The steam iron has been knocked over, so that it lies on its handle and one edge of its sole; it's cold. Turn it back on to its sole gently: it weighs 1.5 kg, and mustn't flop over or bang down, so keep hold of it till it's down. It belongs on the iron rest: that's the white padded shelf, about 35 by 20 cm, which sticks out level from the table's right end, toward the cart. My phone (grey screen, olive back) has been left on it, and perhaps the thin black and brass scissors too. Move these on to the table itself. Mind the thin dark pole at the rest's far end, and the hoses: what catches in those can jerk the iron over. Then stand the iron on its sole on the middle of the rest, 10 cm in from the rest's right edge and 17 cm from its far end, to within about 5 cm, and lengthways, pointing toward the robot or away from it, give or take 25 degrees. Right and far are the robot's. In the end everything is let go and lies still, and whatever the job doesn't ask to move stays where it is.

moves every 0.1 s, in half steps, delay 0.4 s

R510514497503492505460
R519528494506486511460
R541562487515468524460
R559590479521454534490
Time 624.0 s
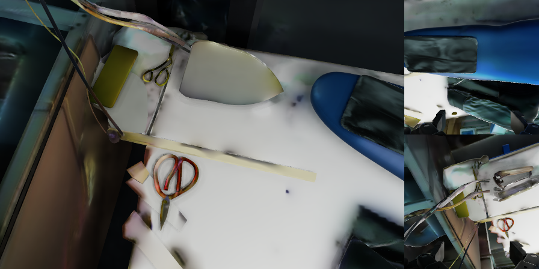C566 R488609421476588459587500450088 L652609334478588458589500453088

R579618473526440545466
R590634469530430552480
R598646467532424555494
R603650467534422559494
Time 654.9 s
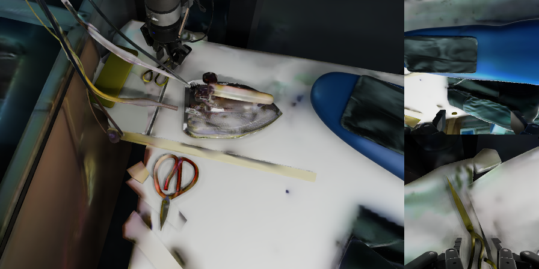C566 R484715402500600500581500441043 L652609334478588458589500453088

R500502500500500500460
R500504500500500500460
R500504500500500500460
hold
R503504501500500500469
R503504501500500500479
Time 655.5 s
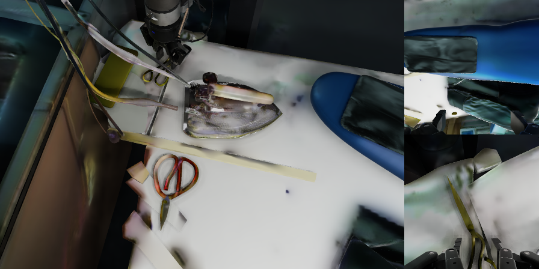C566 R484714402500600500581500441043 L652609334478588458589500453088

R503502501500500500479
R503502501500500500479
hold
hold
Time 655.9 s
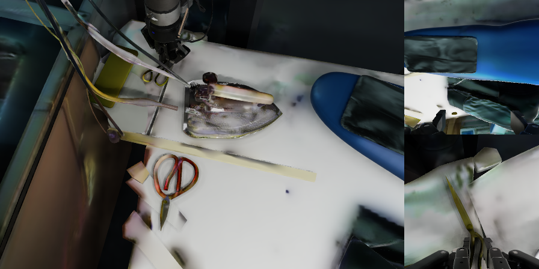C566 R484715402500600499581500441022 L652609334478588458589500453088

R505480504
R507458508502498499490
R539450538502470499490
R566446564500442500490
R594456570500414500490
R613468566500396500490
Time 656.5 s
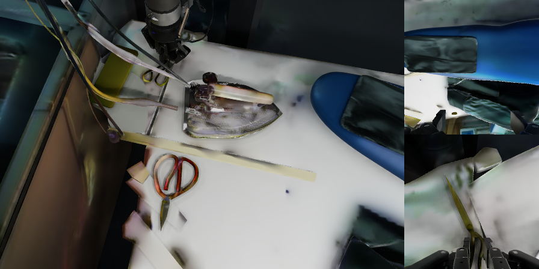C566 R484714402500600500581500441022 L652609334478588458589500453088

R623480538500384500490
R628488515500378500490
R631492495500376500490
R632496483500374500490
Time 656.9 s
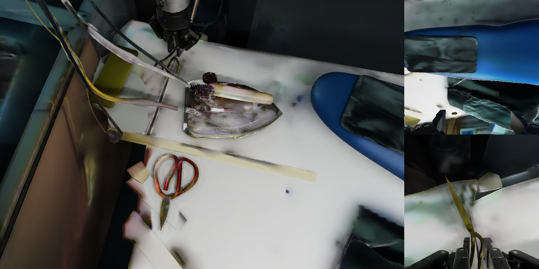C566 R493708409500600500593500463022 L652609334478588458589500453088

R634498471500374500490
R637498463498374501490
R641500449498376501490
R645500440497376499490
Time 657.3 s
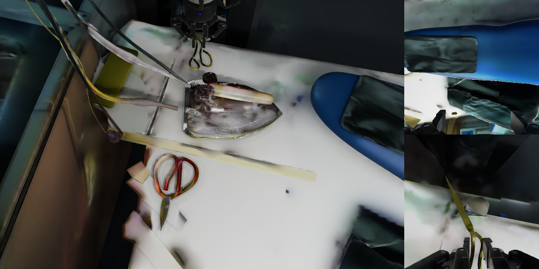C566 R506707411500600500600500506022 L652609334478588458589500453088

R629514440497394499490
R611526445499410498490
R578538460500438500490
R549546473500460500490
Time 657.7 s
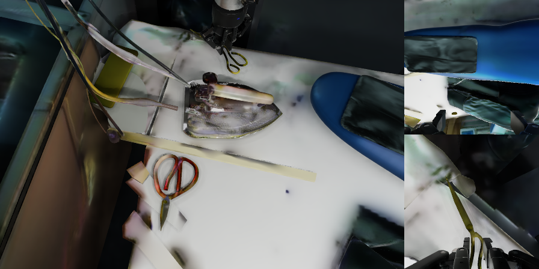C566 R523707407500600500583500555022 L652609334478588458589500453088

R527536483498478501490
R512524489498490501490
R506514494
R503506496
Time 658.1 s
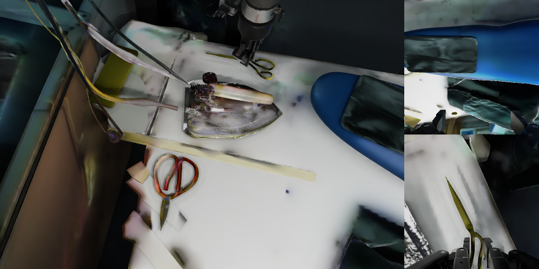C566 R536710401501600500556499583022 L652609334478588458589500453088

hold
hold
hold
hold
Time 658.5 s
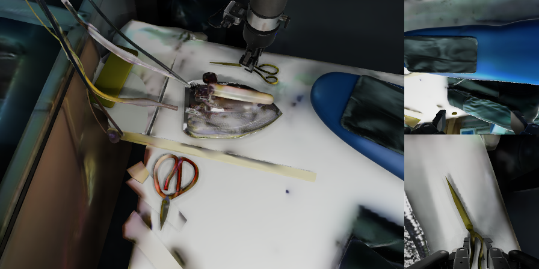C566 R539714399500600500551500586022 L652609334478588458589500453088

R500500500500498500540
R500500500500498500540
R500500500500498500540
R500500500500500500540
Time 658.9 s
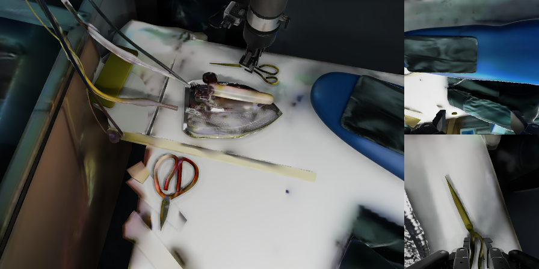C566 R539714399500600500550500586022 L652609334478588458589500453088

R500498500500500500540
R499498498500500500540
R499498498500500500530
R499498498500500500527
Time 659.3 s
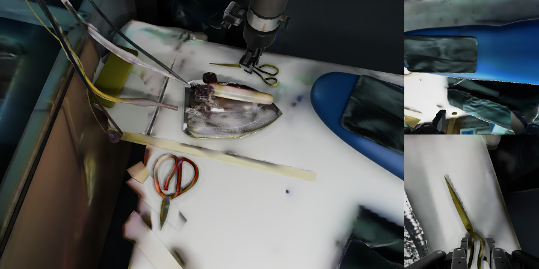C566 R539714399500600500550500587043 L652609334478588458589500453088

R499498498500500500522
R499498498500500500511
hold
hold
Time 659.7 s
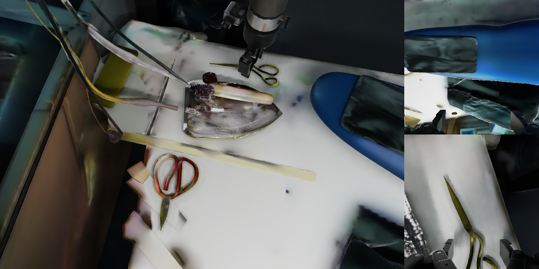C566 R539714399500600500550500587072 L652609334478588458589500453088

hold
hold
hold
hold
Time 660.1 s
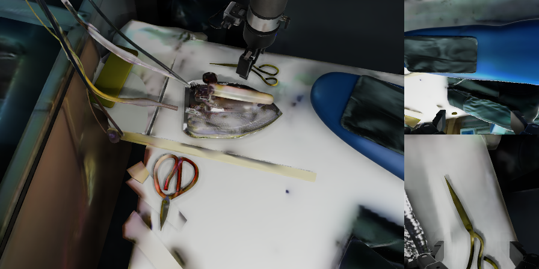C566 R539714399500600500550500587088 L652609334478588458589500453088

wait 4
R500480500
R500460500
R479426507497512499500
R457398512495526498500
R409406529488554495500
R368420542483578493500
R334442551480598493500
R314458560477608492500
R296472560476614490500
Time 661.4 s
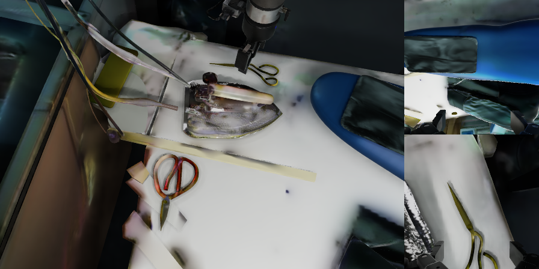C566 R537707400501600499554500584088 L652609334478588458589500453088

R285478557476616490500
R275488551476612490500
R271494547477610492500
R269500540477604492500
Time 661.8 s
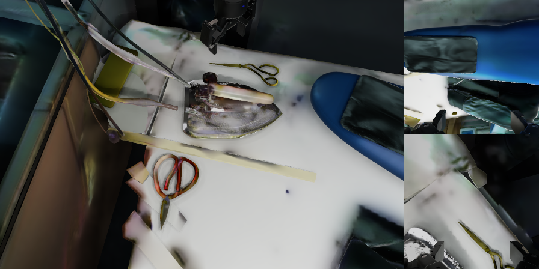C566 R518698405502600491580504559088 L652609334478588458589500453088

R269504536480600493500
R295520515483580493500
R319532498486564496500
R363538486491542496500
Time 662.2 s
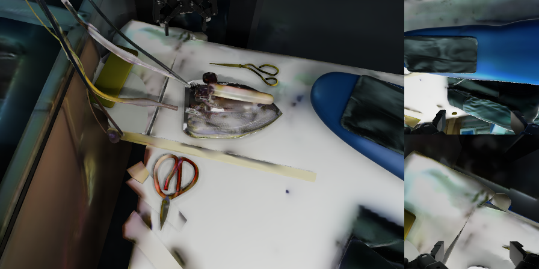C566 R489697412498598480599504510088 L652609334478588458589500453088

R397538478495528498500
R434528483497516499500
R461518487497508499500
R480510493
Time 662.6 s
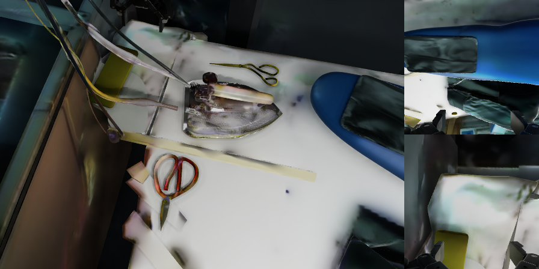C566 R467698413494597475598501480088 L652609334478588458589500453088

R489506497
R495504498
hold
hold
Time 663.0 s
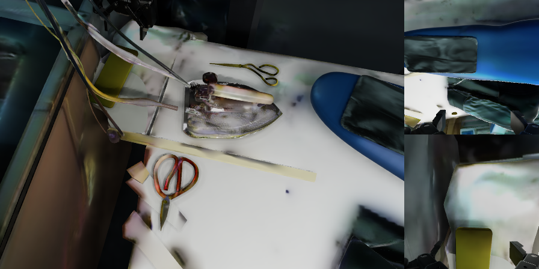C566 R457702411492596474596500471088 L652609334478588458589500453088

hold
hold
hold
hold
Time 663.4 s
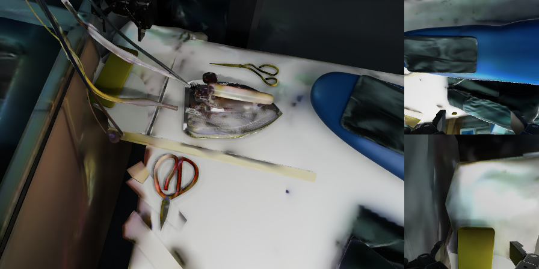C566 R457703411492596474596500471088 L652609334478588458589500453088

R499514489498502501495
R498530479496502502495
R495552466495504503495
R495572457495504503490
R495572462
R496568468
R498550479
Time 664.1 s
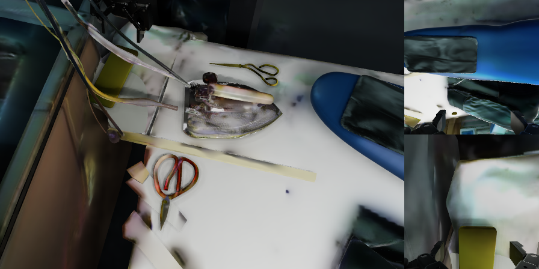C566 R456705409491596473595500470085 L652609334478588458589500453088

R500532487499500498504
R501518493499500498505
R502510495500500500505
R501504497500500500505
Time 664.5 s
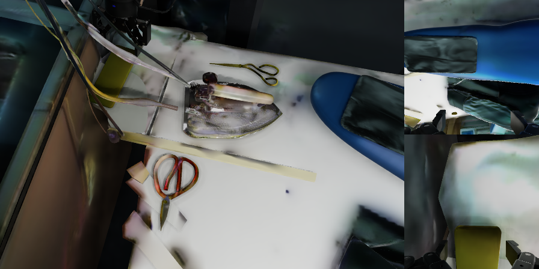C566 R455712405490595471595501469079 L652609334478588458589500453088

hold
hold
hold
hold
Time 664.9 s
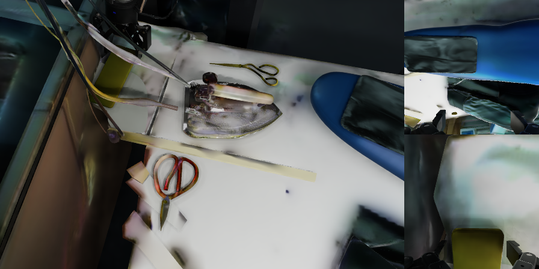C566 R455715404490595471595500469083 L652609334478588458589500453088

R500500500500500500473
R500500500500500500473
R500500500500500500473
hold
R500500500500500500484
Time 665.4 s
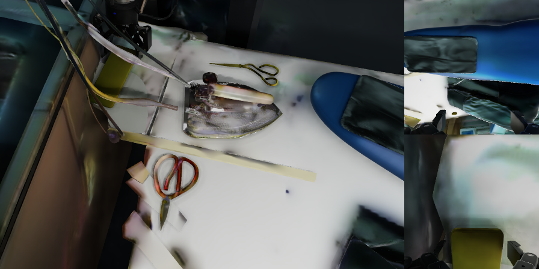C566 R455715404490595471595500469083 L652609334478588458589500453088

R500500500500500500488
R500500500500500500488
R500500500500500500488
hold
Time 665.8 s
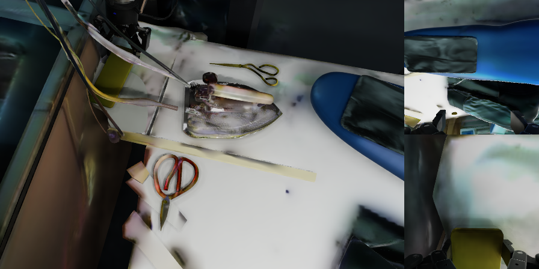C566 R455715404490595471595500469068 L652609334478588458589500453088

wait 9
R508492519
R515486535500496500490
R532476576500490500490
R543468609498486501490
R559458634497480499490
R569450649497476499490
R590414629497468499490
R606380604500460500490
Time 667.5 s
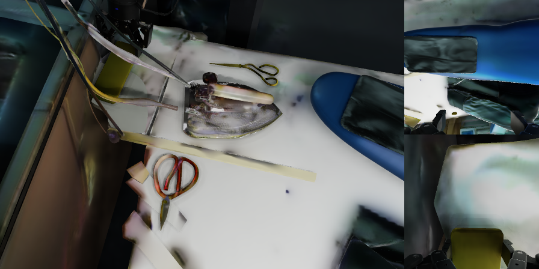C566 R457713410491595471596500471068 L652609334478588458589500453088

R626352557500458500490
R638334521500456500490
R650344467500466500490
R654356424498476501490
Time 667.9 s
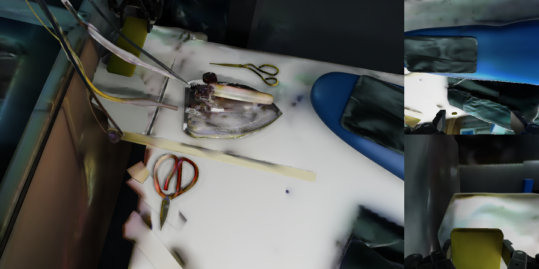C566 R465707425494595470598500480068 L652609334478588458589500453088

R656380380498488501490
R654400351498498501490
R645422326500504500490
R635438309500508500490
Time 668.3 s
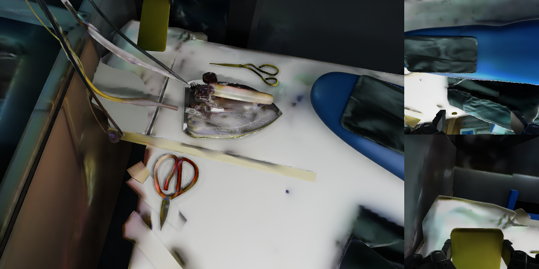C566 R480689428499595469600500497068 L652609334478588458589500453088

R618460293500512500490
R605478282500514500490
R590496272498516501490
R579510264498516501490
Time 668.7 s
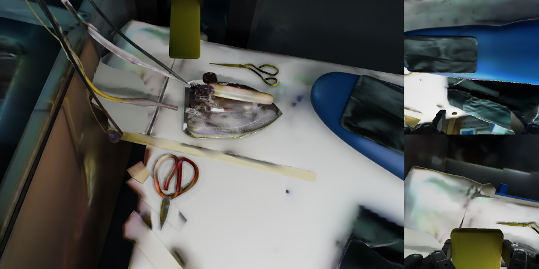C566 R498676412500595469600500500068 L652609334478588458589500453088

R571518262498518501490
R566524260498518501490
R563526259500518500490
R563528259500518500490
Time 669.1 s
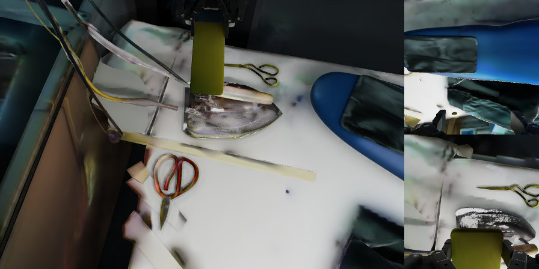C566 R510673386498595469600500494068 L652609334478588458589500453088

R560540261500518500490
R560550265500516500490
R552592293498514501490
R544632320498512501490
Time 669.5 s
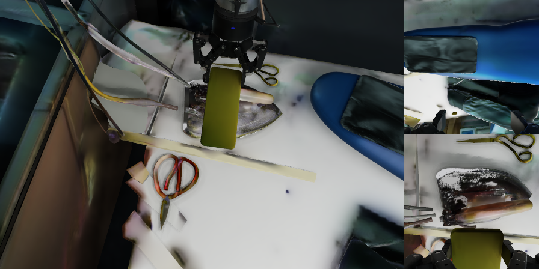C566 R518675358496595469599500487068 L652609334478588458589500453088

R531662360498510501490
R523678395500508500490
R514666429
R509648454
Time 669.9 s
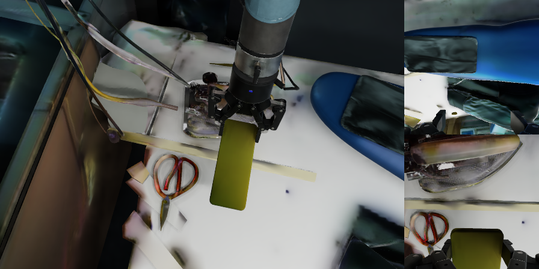C566 R525683327494595470598500479068 L652609334478588458589500453088

R506618474
R503594485
R502562492
R500538496
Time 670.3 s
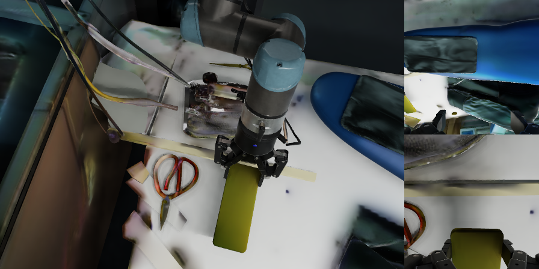C566 R528701316493595470597500477068 L652609334478588458589500453088

R499520498
R500510500
R500506500
hold
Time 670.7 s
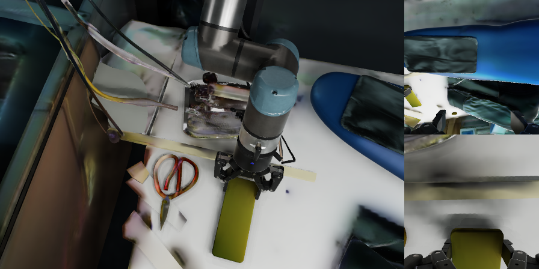C566 R528714313493595470597500476068 L652609334478588458589500453088

hold
hold
R501496502
R501496502
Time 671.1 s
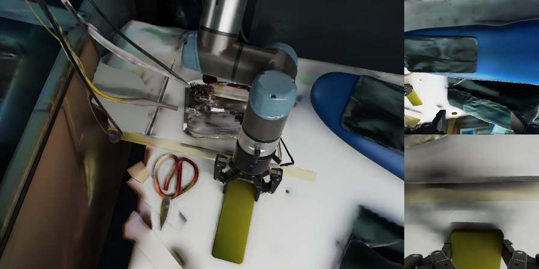C566 R528715313493595470597500476068 L652609334478588458589500453088

R501496502
R500496500
R500496500
hold
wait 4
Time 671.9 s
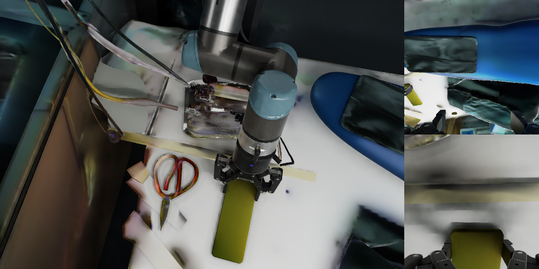C566 R528715314493595470597500476068 L652609334478588458589500453088

R500502500500500500514
R500504500500500500513
R500504500500500500513
R500504500500500500513
R500486500500500500509
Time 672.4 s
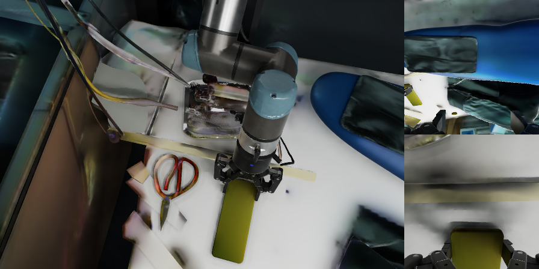C566 R528715314493595470597500476068 L652609334478588458589500453088

R500466500
R499422514504488503500
R496378527506476506500
R490356558513448511500
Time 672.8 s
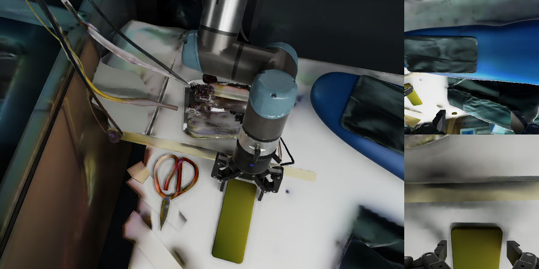C566 R528715313492595470597500476081 L652609334478588458589500453088

R485350585518424517500
R483352607523406522500
R481358621528394526500
R482372626529388528500
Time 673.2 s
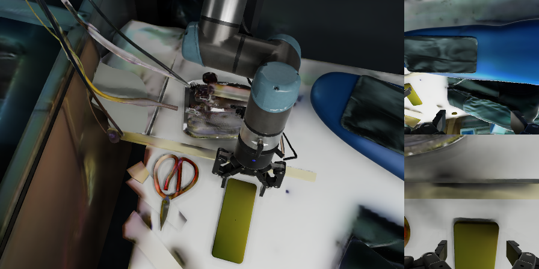C566 R529708315493595471598501480081 L652609334478588458589500453088

R483384628530384527500
R486408626530384527500
R490430624530384527500
R492452620530384527500
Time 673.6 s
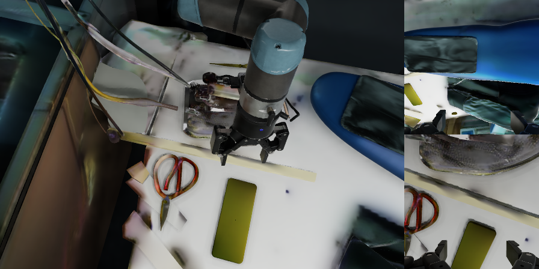C566 R527690326494597477598510516081 L652609334478588458589500453088

R496470618530382527500
R496482614530384527500
R498488610530386527500
R501498602527396524500
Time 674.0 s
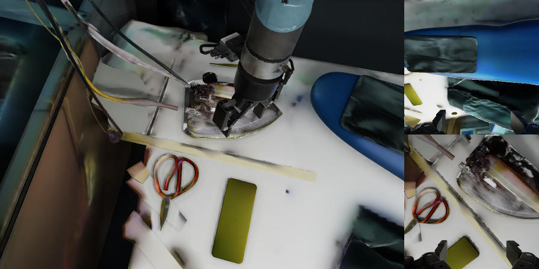C566 R525677343491599487573516566081 L652609334478588458589500453088

R500504593526408522500
R499514578520428516500
R496522564514446513500
R497520545509466509500
